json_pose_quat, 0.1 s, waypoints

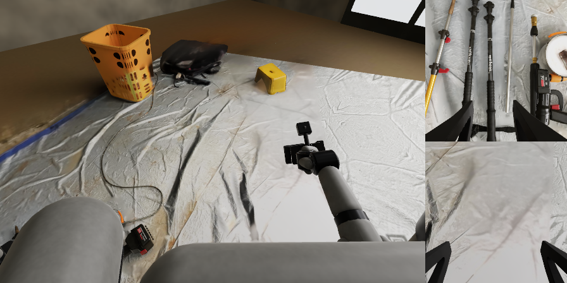R 600 -278 314, 76 -13 -64, 1 -98 20, 89. L 231 614 273, 34 36 -87, 73 -69 1, 40. Base. Camera 63 61 919, 70 0 -72, -1 -100 0
{"right": {"position": [0.600, -0.278, 0.314], "rotation": [0.092, 0.904, 0.045, 0.414], "gripper": 0.089}, "left": {"position": [0.231, 0.614, 0.273], "rotation": [0.099, -0.887, -0.384, -0.237], "gripper": 0.040}, "base": [0.000, 0.000, 0.000]}

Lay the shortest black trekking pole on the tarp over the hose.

{"right": {"position": [0.600, -0.278, 0.300]}, "left": {"position": [0.231, 0.614, 0.259], "rotation": [0.109, -0.888, -0.382, -0.234]}}
